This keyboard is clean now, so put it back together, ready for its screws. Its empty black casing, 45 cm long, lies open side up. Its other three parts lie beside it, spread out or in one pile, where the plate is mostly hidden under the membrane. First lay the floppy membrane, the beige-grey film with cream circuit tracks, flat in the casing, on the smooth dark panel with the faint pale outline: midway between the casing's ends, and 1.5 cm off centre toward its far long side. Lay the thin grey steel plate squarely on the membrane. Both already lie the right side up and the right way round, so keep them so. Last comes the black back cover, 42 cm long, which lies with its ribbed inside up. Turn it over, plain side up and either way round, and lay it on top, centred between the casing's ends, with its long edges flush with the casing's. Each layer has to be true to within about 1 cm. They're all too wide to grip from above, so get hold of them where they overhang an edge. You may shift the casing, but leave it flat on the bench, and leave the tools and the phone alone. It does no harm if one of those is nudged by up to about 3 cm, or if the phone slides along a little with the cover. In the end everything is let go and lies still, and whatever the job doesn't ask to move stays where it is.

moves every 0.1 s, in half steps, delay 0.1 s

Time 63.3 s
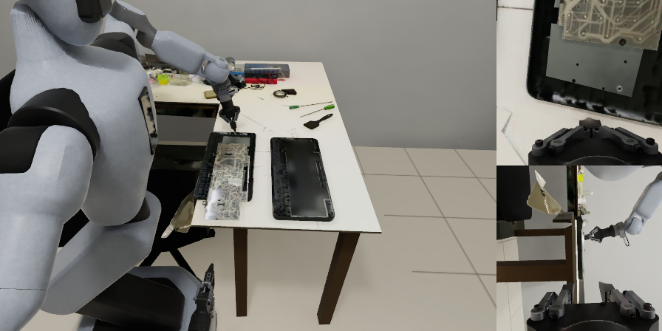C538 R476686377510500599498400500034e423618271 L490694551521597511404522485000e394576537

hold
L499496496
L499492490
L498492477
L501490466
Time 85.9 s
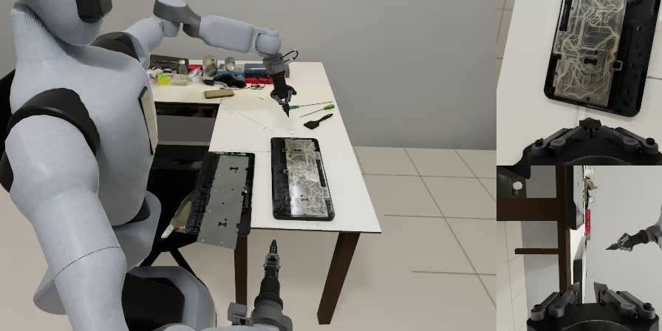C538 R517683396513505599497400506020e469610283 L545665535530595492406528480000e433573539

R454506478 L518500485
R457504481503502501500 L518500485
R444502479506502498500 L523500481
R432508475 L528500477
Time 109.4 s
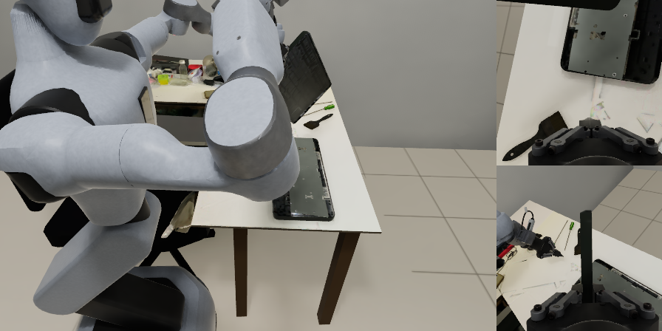C538 R529581457535567565556541428012e503561324 L550663552531594490406529480000e441571537

R502580438540542571490e480714473
R508578470531506523490
R516562484527498503490
R517566483527500503490
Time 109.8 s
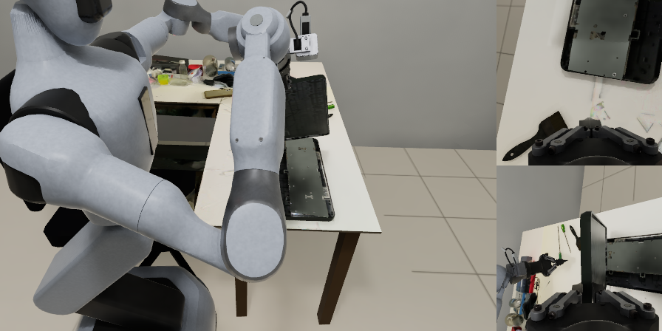C538 R530596447527562574512574434012e501601322 L550663552531594490406529480000e441571537

R517568481524500502490e430620465
R515568482524498502490e423620474
R516566486527498505490
R519568483525500504490
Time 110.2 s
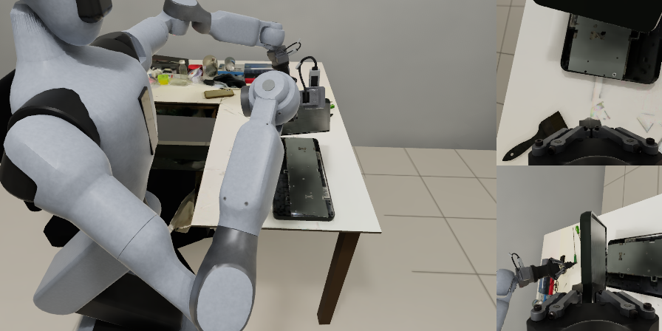C538 R534609445525547584512585449012e488622314 L550663552531594490406529480000e441571537

R521572482523498505490
R519570483523496505490e431556480
R523574481521498505490e437546484
R514548486512500504490
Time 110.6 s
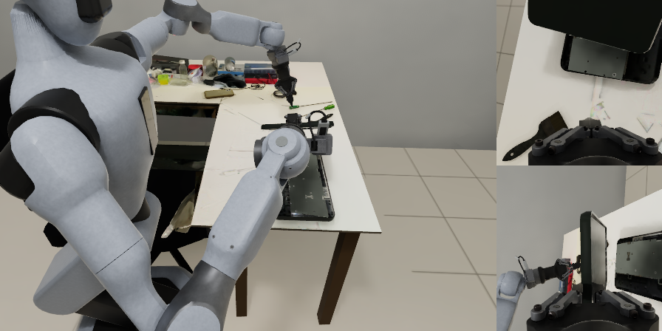C538 R538623442523532592511593465012e474634308 L550663552531594490406529480000e441571537

R512548487510498505490
R514552491517494505490
R522576484517496507490e475506483
R517552488510498505490e494488477
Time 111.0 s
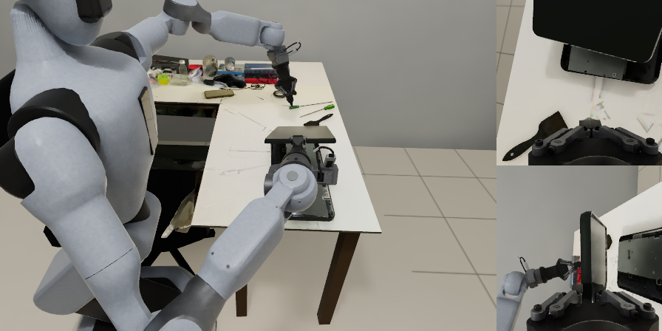C538 R541634441519522596509597476012e467639307 L550663552531594490406529480000e441571537

R512554487508496506490
R516554490516494503490
R521572486517496507490e499502503
R514556491511498507490e510486492
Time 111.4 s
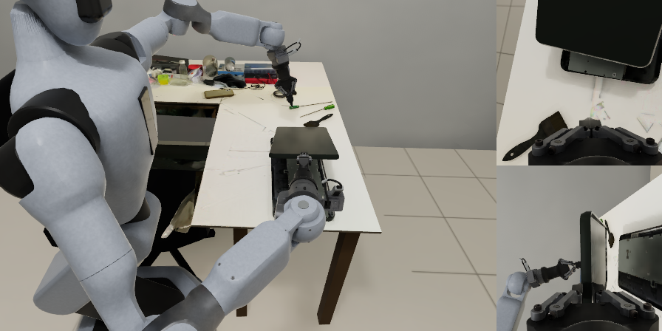C538 R545645439516513598506599486012e465639305 L550663552531594490406529480000e441571537

R512546492505496502490
R511534494509496501490
R511534494510498503490
R507530495507498502490e523478494
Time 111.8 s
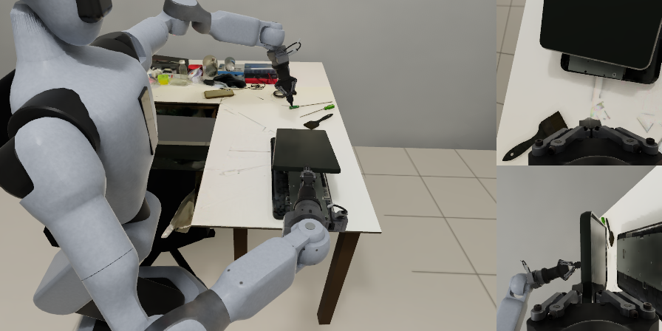C538 R547654437514506599504600493012e467638305 L550663552531594490406529480000e441571537

R506520498504498501490e524476496
R505518496503498501490
R503514497
R502512499503498501490e521480499
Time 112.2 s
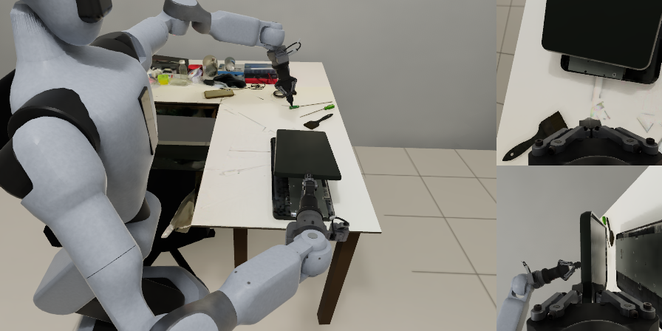C538 R548659436513503599503600497012e471635305 L550663552531594490406529480000e441571537

R501510502504498501490e527474497
R504514499503498501490
R504510499
hold
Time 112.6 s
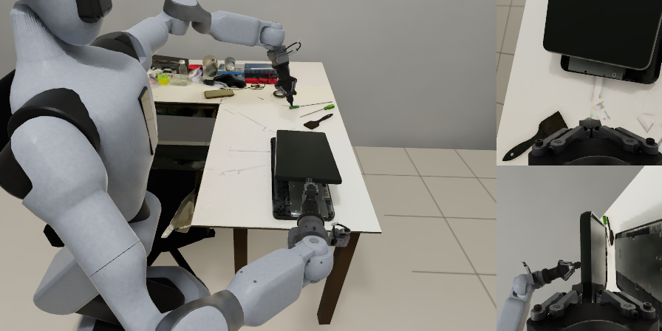C538 R549662436512501599502600499012e474632305 L550663552531594490406529480000e441571537

R498494505e514484497
R497494503e513484495
R498496501
R498496501
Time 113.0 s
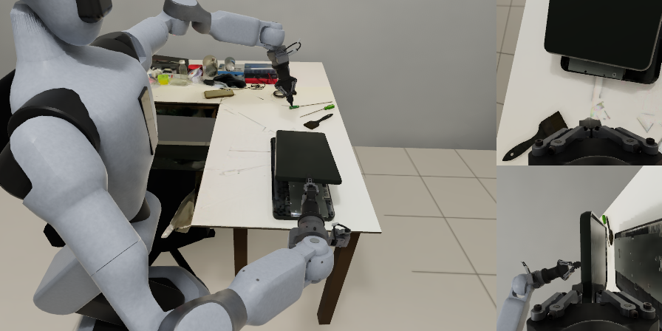C538 R549662436512501599502600499012e475631305 L550663552531594490406529480000e441571537

R496496501
hold
hold
hold
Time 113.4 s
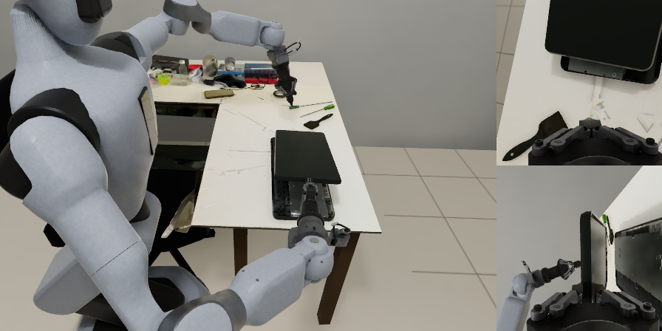C538 R549662436511501599502600499012e475631305 L550663552531594490406529480000e441571537

hold
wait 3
R503518501502496499490 L505510473
R504534501502490499490 L508520444
R507538502498492501490e536478519 L505520443
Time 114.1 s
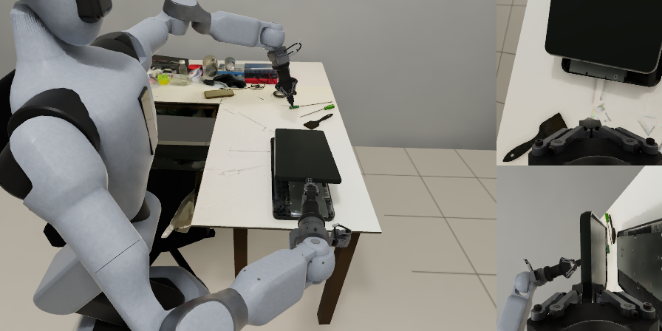C538 R549663437509499600502600501012e476630306 L551664550532594490407530479000e441571537

R508540497 L502522444501502504500
R504544499 L502526440
R500540500 L502524444
R498550494e520488514 L501528442
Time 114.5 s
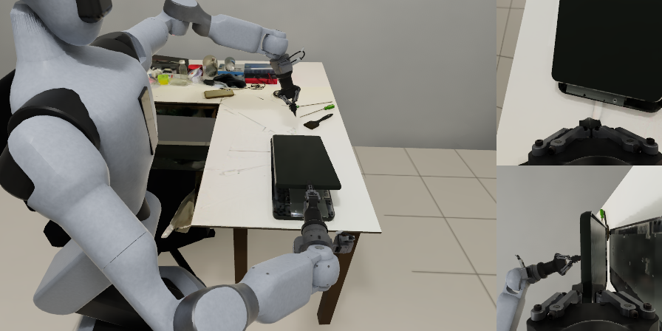C538 R550670436507499600503600501012e481628310 L553668539531594491407529480000e441571537

R499556492e524486519 L504532444501500504500
R499552492 L500528451
R500550494492498501490 L501528461
R499546496492500501490 L498532471
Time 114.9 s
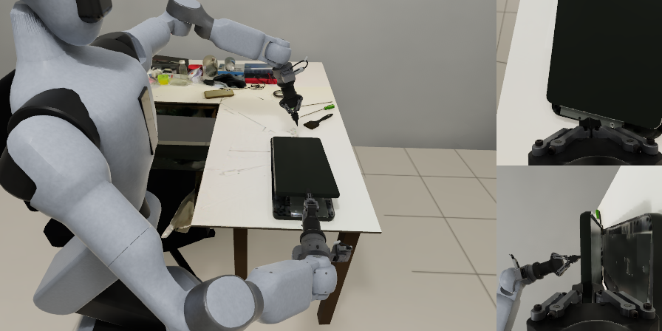C538 R550677436507498600502600501012e484627313 L554672530531595491406528480000e444571536

R497544497492500501490e515488512 L497534467
R495532498e520482508 L498522477
R497530497493498498490 L497518484
R497528497494498500490 L497520486
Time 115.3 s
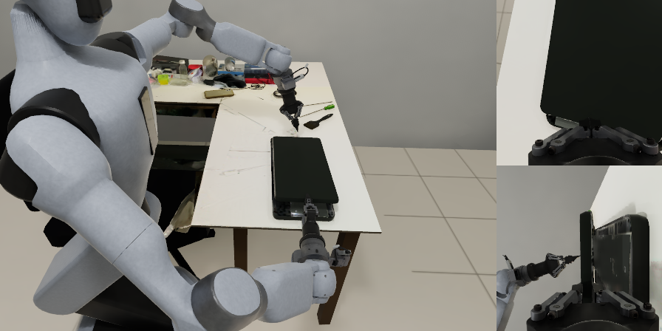C538 R550682435507501600502600499012e486626315 L554677526530595492406528480000e445572536

R497528497 L497520484
R497526497e514488510 L497518486
R497524497e516484509 L498516488
R495524498493498498490 L496516489
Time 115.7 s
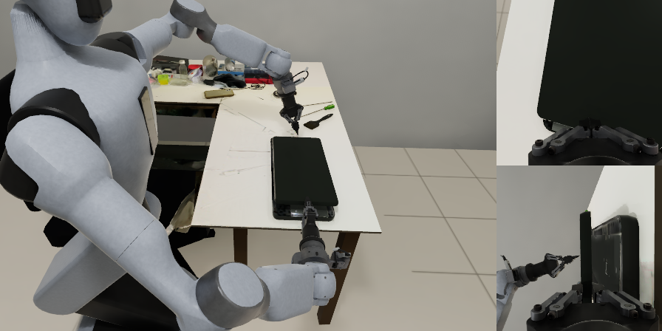C538 R550685435507502600502600498012e487625316 L554679524530595492406528480000e446573535

R497522499494500500490 L497514491
R497522499 L499514490
R497516499e511488507 L499512492
R496514499e511488507 L498508494
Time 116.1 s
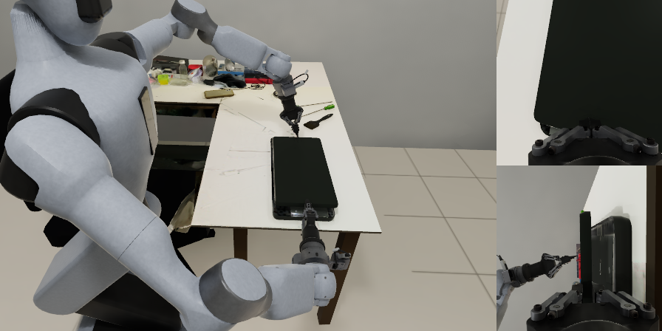C538 R550687435507503600502600496012e489624317 L554681522530595491406528480000e447573535

R497512499 L497506497
R497510499 L497504497
R497510499 L497504497
R497510499 L497504499
R497508499
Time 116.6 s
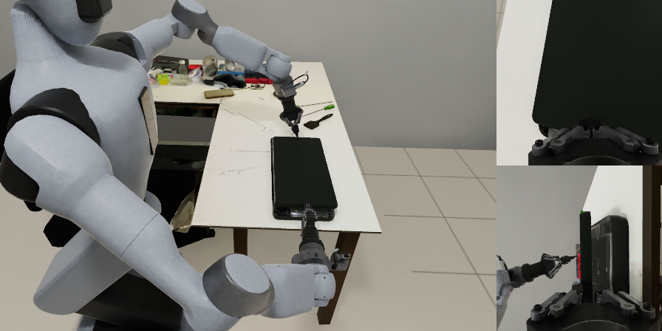C538 R550687434507504600502600496012e490622318 L554682522530595491406528480000e447573535

R497506499
R497506499
R497504499
R497504499
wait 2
R496502499
R494502500
R492502501
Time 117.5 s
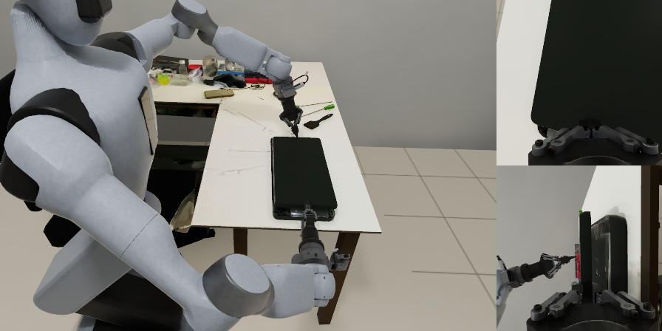C538 R550688434507504600502600495012e490622318 L553682522530595491406528480000e447573535

R492502501e509486501
R494502500e510486503
R496500499
R501496502
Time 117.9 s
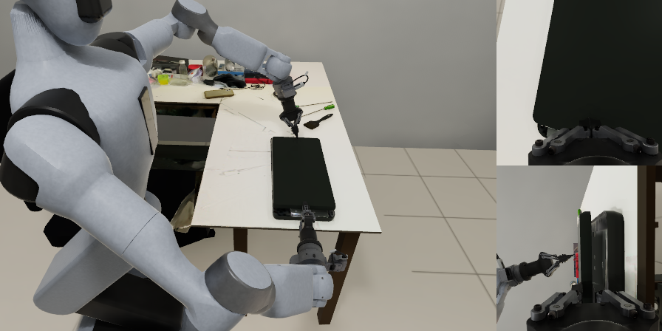C538 R549688434507505600502600495013e491621317 L553682522530595491406528480000e447573535

R499496503
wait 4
L499502498
L500506500
L500508500
Re511486507 L500508500
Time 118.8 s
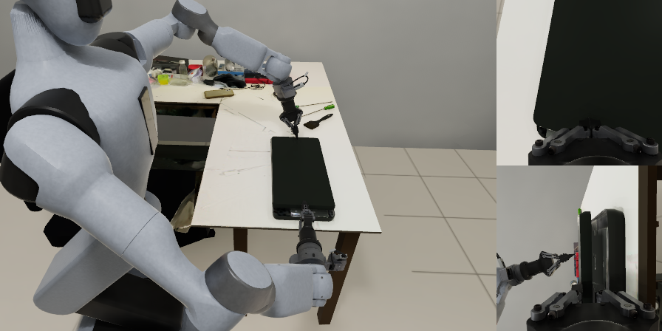C538 R548688434507505600502600495013e491620317 L553683521530595491406528480000e447573535

Re513484508 L501506502
L501508502
L501508502
L501508502
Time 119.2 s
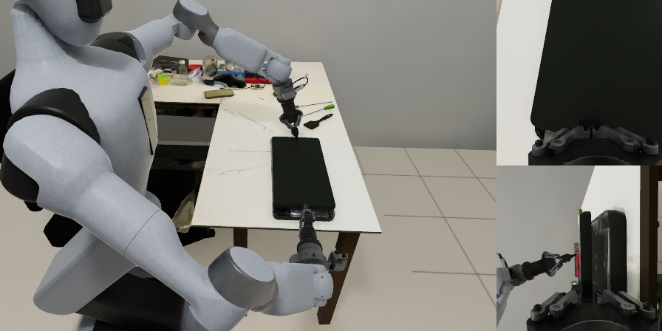C538 R548688434507505600502600495013e492619318 L553684521530595491406528480000e448574535

L501506502
Re512484511 L501508502
Re514484510 L499510503
L500500500
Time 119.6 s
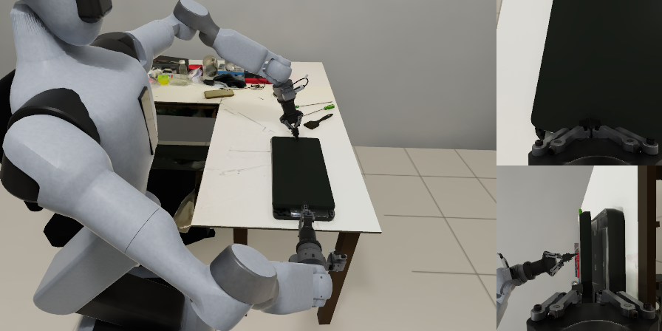C538 R548688434507505600501600495012e493618319 L554685521530595491406528480000e448574535

L500500500
hold
hold
R500498500500500500514 L496502499
